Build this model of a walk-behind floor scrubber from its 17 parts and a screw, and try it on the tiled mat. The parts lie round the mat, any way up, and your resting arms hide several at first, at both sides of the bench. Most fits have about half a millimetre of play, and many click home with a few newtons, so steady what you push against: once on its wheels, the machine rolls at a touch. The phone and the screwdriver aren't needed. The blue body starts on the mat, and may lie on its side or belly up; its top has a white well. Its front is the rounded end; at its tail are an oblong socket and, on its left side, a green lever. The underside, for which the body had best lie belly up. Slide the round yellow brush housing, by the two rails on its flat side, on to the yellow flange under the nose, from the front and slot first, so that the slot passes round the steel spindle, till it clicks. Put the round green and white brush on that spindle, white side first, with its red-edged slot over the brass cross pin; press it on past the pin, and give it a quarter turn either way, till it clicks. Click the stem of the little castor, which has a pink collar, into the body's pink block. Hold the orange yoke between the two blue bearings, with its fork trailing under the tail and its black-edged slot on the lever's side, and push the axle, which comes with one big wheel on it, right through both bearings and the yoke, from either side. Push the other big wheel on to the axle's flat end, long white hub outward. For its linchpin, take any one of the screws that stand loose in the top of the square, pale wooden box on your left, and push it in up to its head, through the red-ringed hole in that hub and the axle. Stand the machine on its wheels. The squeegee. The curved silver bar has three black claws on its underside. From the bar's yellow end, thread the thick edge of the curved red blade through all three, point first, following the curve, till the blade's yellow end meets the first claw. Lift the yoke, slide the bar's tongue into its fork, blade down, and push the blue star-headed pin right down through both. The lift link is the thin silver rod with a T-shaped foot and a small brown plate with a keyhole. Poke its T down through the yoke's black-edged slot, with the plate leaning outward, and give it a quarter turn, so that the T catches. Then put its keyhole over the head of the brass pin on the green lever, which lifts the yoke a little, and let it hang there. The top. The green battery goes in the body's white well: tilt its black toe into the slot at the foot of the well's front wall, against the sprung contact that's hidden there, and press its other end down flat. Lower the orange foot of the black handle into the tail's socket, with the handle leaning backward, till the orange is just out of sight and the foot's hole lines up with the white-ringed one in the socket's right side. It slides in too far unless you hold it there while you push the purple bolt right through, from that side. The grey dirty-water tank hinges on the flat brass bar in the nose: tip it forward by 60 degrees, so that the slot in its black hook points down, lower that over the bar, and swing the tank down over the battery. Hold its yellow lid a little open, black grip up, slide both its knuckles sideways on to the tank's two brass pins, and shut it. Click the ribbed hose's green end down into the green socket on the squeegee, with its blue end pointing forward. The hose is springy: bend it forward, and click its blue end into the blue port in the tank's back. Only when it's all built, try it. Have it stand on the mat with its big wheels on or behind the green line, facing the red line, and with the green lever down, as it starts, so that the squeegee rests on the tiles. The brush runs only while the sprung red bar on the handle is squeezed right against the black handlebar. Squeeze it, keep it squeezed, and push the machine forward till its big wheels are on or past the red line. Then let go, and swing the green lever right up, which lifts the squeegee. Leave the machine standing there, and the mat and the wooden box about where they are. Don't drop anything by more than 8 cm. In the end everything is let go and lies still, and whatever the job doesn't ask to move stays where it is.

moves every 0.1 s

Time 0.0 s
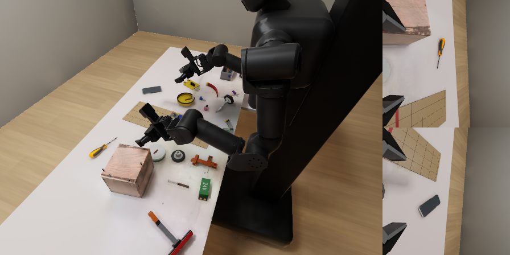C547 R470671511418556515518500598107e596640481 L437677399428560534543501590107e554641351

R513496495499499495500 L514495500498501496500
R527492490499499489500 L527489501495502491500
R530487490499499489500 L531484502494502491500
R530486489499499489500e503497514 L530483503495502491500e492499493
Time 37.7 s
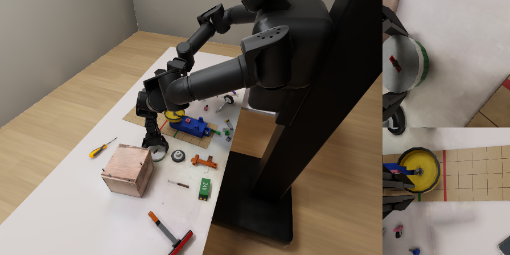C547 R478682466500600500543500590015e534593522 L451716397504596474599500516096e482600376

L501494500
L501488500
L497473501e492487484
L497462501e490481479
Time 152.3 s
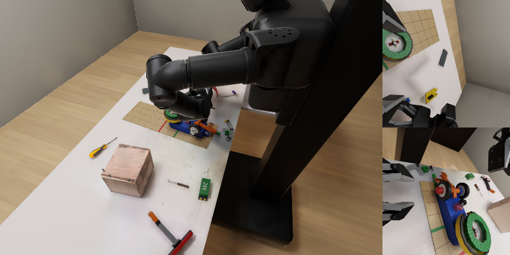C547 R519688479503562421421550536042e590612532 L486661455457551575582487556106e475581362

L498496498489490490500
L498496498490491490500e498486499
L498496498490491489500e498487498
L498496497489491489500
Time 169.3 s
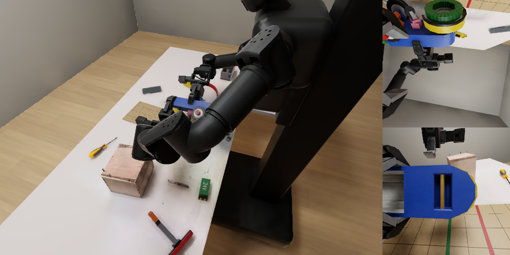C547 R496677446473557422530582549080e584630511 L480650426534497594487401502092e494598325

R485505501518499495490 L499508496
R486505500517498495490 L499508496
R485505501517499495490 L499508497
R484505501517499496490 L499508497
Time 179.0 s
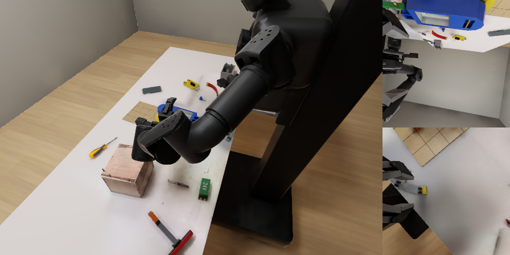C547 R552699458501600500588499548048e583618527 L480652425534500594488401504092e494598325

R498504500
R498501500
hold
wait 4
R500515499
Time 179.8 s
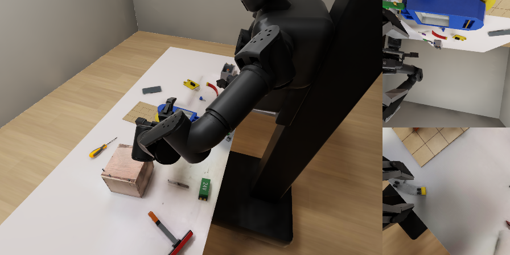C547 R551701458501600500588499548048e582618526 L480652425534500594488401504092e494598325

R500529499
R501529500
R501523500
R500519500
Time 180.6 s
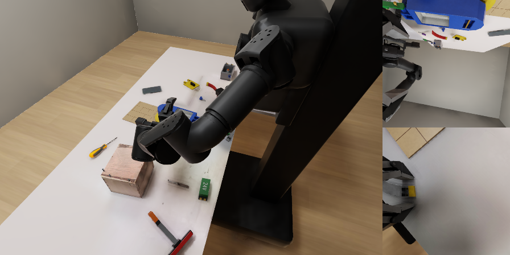C547 R552715458501600500588499548042e582622522 L480652425534500594488401504092e494598325

R500500499500500500460
R500500500500500500464
R500500500500500500479
R500500500500500500479
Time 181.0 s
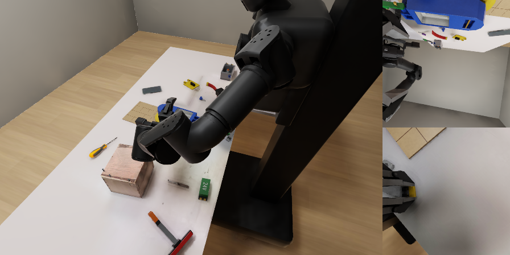C547 R552715458501600500588499548022e582622523 L480652425534500594488401504092e494598325

R500500501500500500479
R500494501
R501488500
R499474500
R500464500
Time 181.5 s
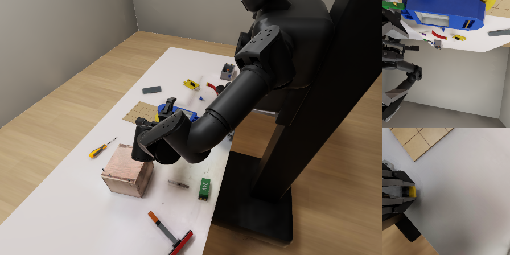C547 R552707458502600501588498548022e582621524 L480652425534500594488401504092e494598325

R499476499
R499493499
hold
hold
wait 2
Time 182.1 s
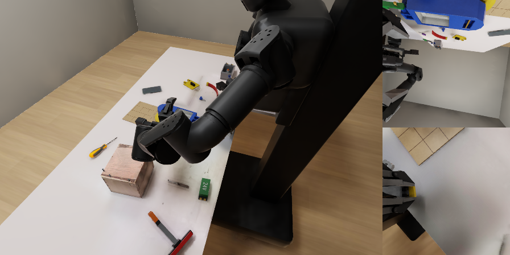C547 R552704458501600500588499548022e582619525 L480652425534500594488401504092e494598325

hold
hold
hold
R488491498499496506490 L506502501498504506460
R477482497498492512490 L513504502495507513460
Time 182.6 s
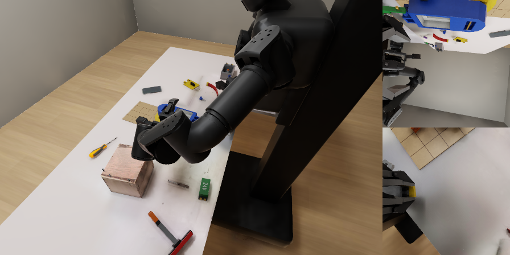C547 R548701457495600499585505552022e581618526 L482654425538505592494400508072e494597324

R473479497497491514490 L514502503495508515460
R474480497498491514490 L514501503495509515466
R473480498499491515490 L514501504495509515478
R473480497499491515490 L513500504496508515490
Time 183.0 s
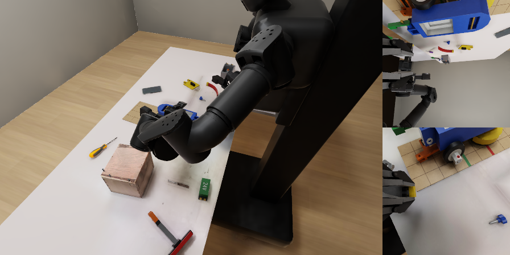C547 R536692456474596494574524562022e581614530 L489656426546522586518403515030e494594322

R474480497500491515490 L514501503496508515500
R474479497500491515490 L514502503495509516500
R474480497500492514490 L514502503495509516500
R473480498501492515490 L513501504496508515500
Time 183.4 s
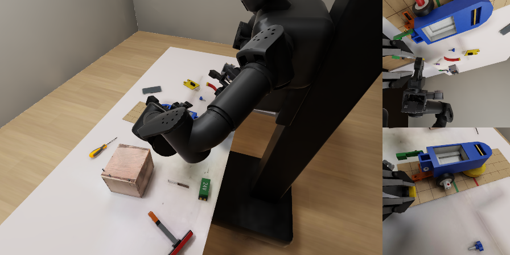C547 R525684454454588489558539571022e580611533 L495658426549540577542411519029e494591321

R473479497502492516490e503496503 L514501503496508515500
R474480498502492515490e503497503 L514501503495508515500
R485489499501496508490 L508499503497505508500
R486491501502497507490 L508499502498505507500
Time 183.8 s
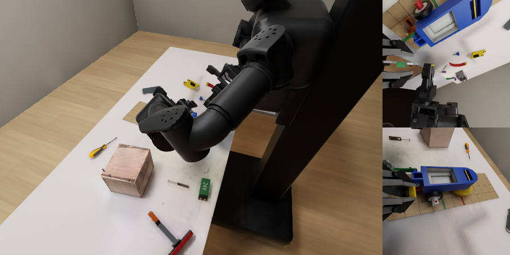C547 R516677453440579486544547577022e580609534 L499659427548553570558421520029e493590321

R482488499502496510490 L508502502497506510500
R482488499501496510490 L510501502497506509500
R491494499501498505490 L506500502498503505500e501503501
R492495501502499504490 L505500501499503504500e501504501
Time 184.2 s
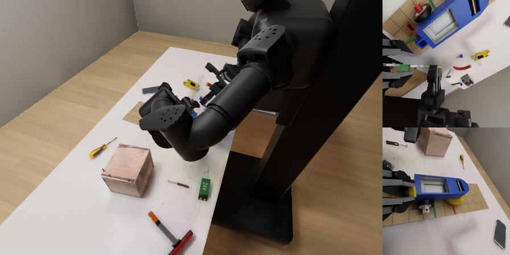C547 R511673453433572485535550579022e579609534 L502660427546560565567428519029e493590321

R491494499501498506490 L505501501499503505500
R490493498501498506490 L505501502499503504500
R493496499501499504490 L504500501499502503500
R493496499501498503490 L503500501498502504500
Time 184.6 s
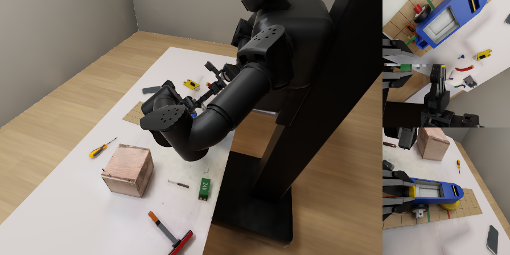C547 R508670452428568484530551581022e579609534 L504661428545564562572433518029e493590321

R493495499501498504490 L503500501498502504500
R492495500501499504490 L504499502499502503500
R494497500500499503490 L504500501499502503500
R496497499 L502500500
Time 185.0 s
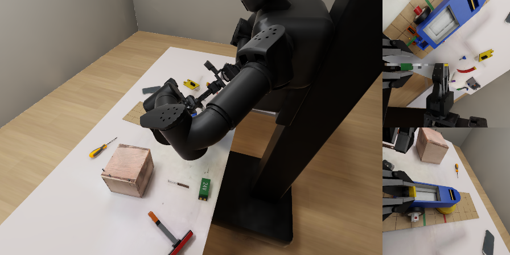C547 R506669452426565482526552582022e578609534 L505661428543567560575436518029e492590322

R498499500
hold
hold
L505507507501501499500
L510513512
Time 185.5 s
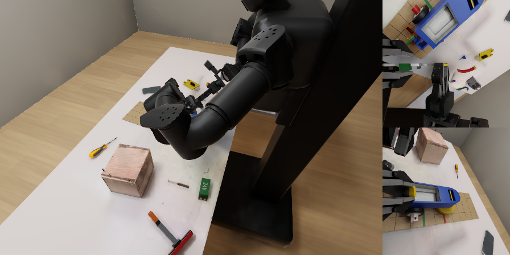C547 R505668452426565482525552582022e578609534 L506662430543567560575436517029e492591323

L512514511
L509511509
L506509508
L505508506
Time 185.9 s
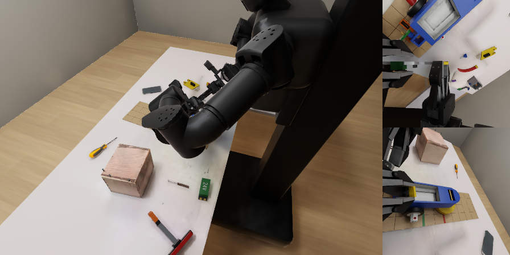C547 R505668452426564482525552582022e578609534 L509666433544567560575436516029e491594327

L504507505
L504506505
L503505505
L503505504
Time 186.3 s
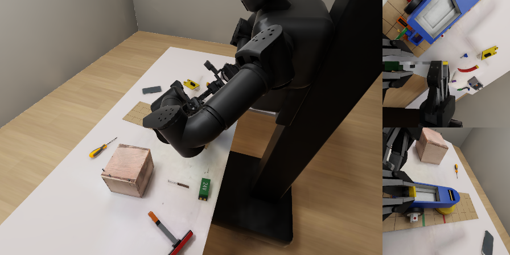C547 R505668452426564482525552582022e578609534 L511668435544567560575436516029e491596328

L503506504
L503504503
L501502501
hold
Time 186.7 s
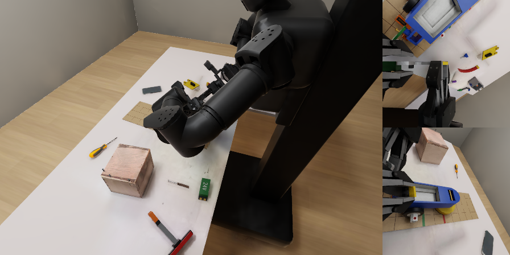C547 R505668452426564482525552582022e578609534 L511670436544567560575436516029e491597329

L500501501500499499471
L500500501500499499471
L499501500500499500483
L499501500500499500483
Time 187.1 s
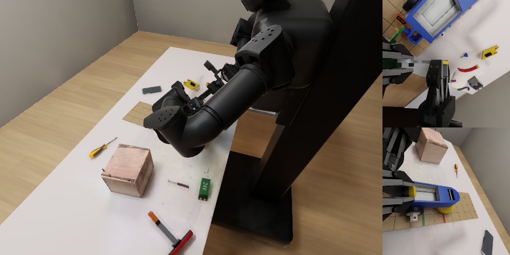C547 R505669452426565483526551582022e578609534 L512669436544566561574435517018e491597329

L499501500500499500483
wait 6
L499501500499500501514
L499501500499500501511
L499501500500500500509
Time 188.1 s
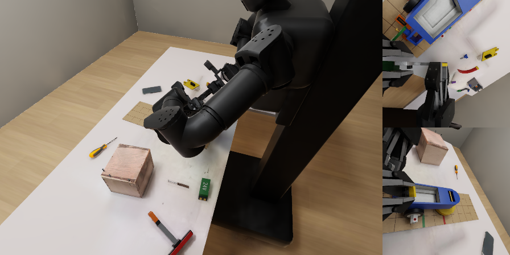C547 R505668451425564482525552582022e578609534 L511670436543567560574436518027e491597329

R500502503
R500502503
R500502502
R500502502
R500502502 L500498503
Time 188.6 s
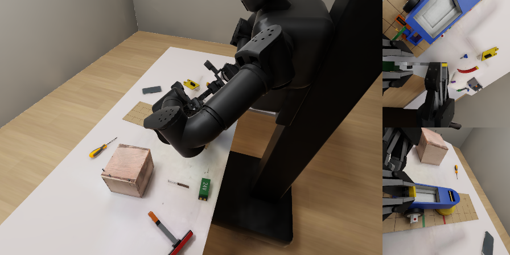C547 R505668451425564482525552582022e578609534 L511670436544566561574435517028e491597329

R500502502 L498498505
R500502502 L498498504
R500502502 L498498502
hold
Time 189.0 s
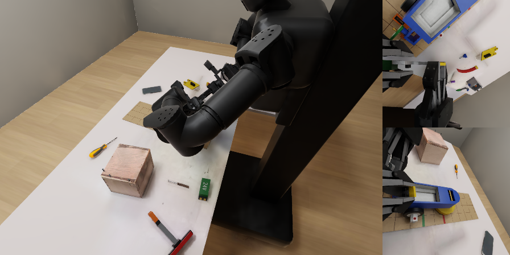C547 R505668452425564482525552582022e578609534 L511670438544566561574435517028e490598330

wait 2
L499500500501501501500
L498500499501502502500
L499500499501501501472
L500500499500500501472
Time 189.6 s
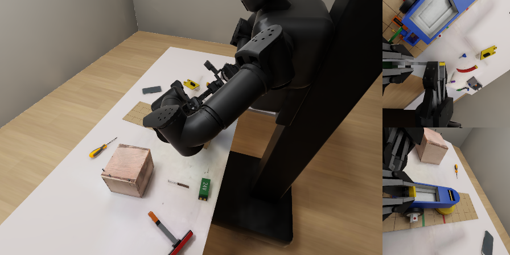C547 R505668452425564482525552582022e578609534 L510670437544567561575436516012e490597330

L501500499500500500484
L501500500500500500494
L501500500500500500494
L501500500500500500494
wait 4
R500500500500500500514
R500500500500500500512
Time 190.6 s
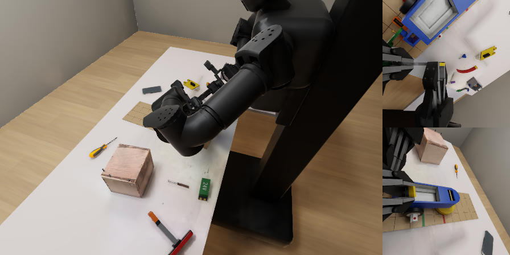C547 R505668452425564482525552582027e578609534 L510670437543567561576437516007e490597330

R500500500500500500510
hold
hold
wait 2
R507494501
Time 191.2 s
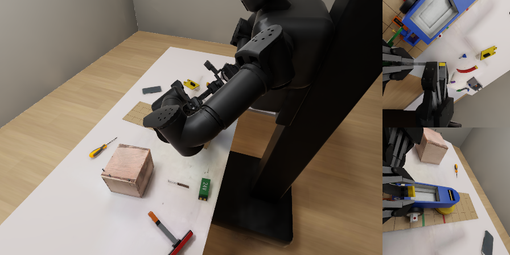C547 R505668452425564483525552582033e579608534 L510670437543567561576437516007e490597330

R514488503
R518485503
R519484503
R520484503
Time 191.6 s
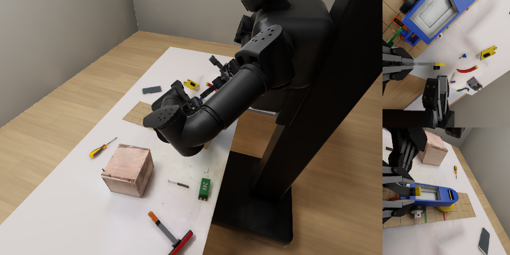C547 R512662454425564483525552582033e583604537 L510670437543567561576437516007e490597330

R521484503
R516495511504493499500
R510506518507485499500
R505509525509484500500
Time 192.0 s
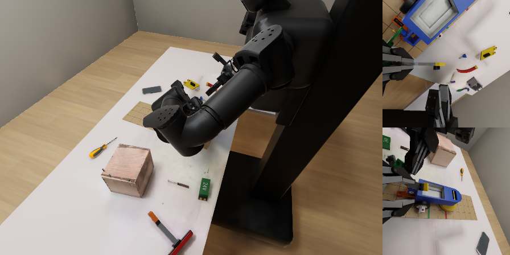C547 R518661459429566476513546588033e590593542 L510670437543567561576437516007e490597330

R504508525509484500500
R504508525509484499500
R503508526510484500500
R502508526509484501500
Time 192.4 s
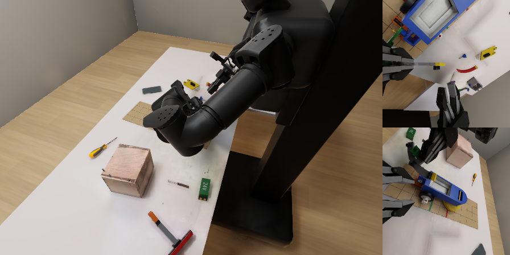C547 R521665467437571467491535593033e597580545 L510670437543567561576437516007e490597330

R502509526509484500500
R502509527510484500500
R502508526509483501500
R503509526509483500500
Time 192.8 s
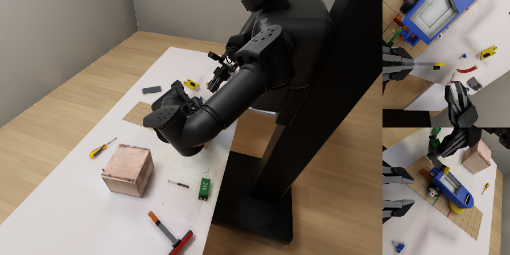C547 R524670477447575461466524591033e601574545 L510670437543567561576437516007e490597330

R503510527510484500500
R502509526509484500500
R504509525509484500500
R503509526509484500500
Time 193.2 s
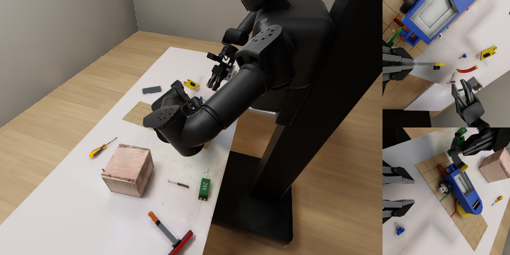C547 R526674487458581459444513582033e603572545 L510670437543567561576437516007e490597330

R504510525509484499500
R504510525509484500500
R504510524509484500500
R505510525509484499500
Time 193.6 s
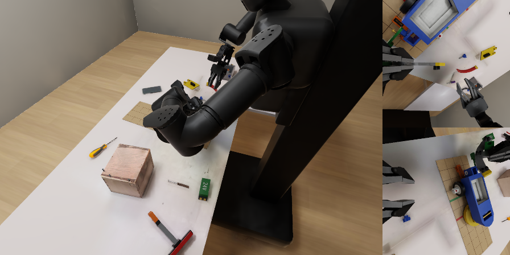C547 R529678496469586460426504567033e603571545 L510670437543567561576437516007e490597330

R504509525509483499500
R504510524509483499500
R504510522508484500500
R504510522508484500500
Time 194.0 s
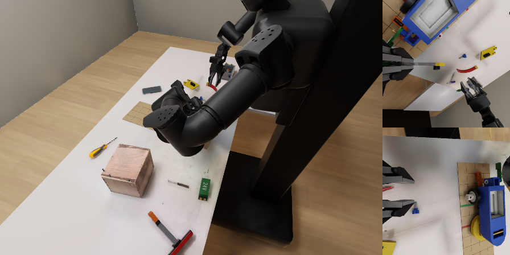C547 R531682507479591465411497546033e602572546 L510670437543567561576437516007e490597330

R506511523508483499500
R506511522508483499500
R506511523508484499500
R506511522508484499500
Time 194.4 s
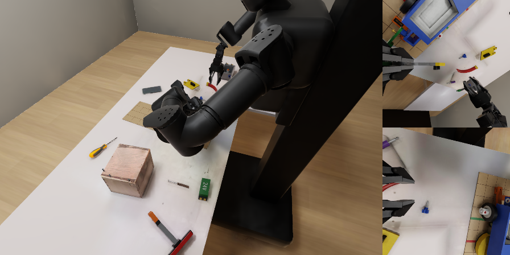C547 R534686516488595473402494521033e600573546 L510670437543567561576437516007e490597330

R506511522509483499500
R506511522508483499500
R506511522508484499500
R507512523508484498500
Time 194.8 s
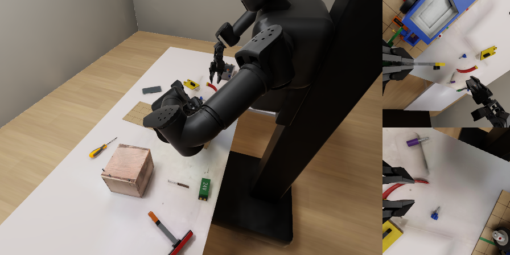C547 R536690526495598483400494495033e598574546 L510670437543567561576437516007e490597330

R507511522508483498500
R505510521508484499500
R504508517506487499500
R503507514505490500500
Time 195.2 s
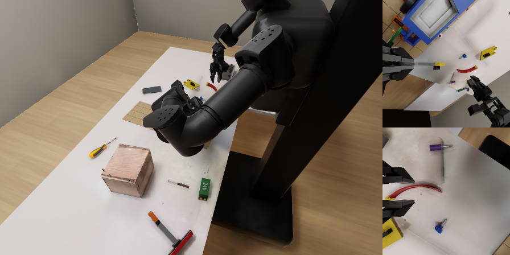C547 R538694534499600493404497474033e597576546 L510670437543567561576437516007e490597330

R502504508503495500500
R502503505502496499500
R501504506503494499500
R501504507503494500500
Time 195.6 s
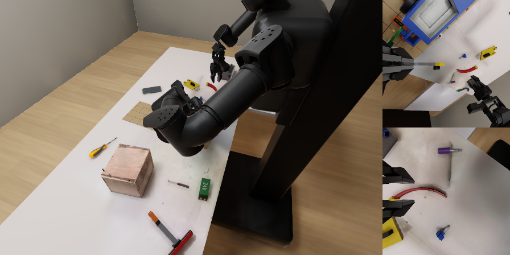C547 R539695537500600497406499466033e596576546 L510670437543567561576437516007e490597330

R501503506502495500500
R501503507502495500500
R501503507502495500500
R501503505502496500500
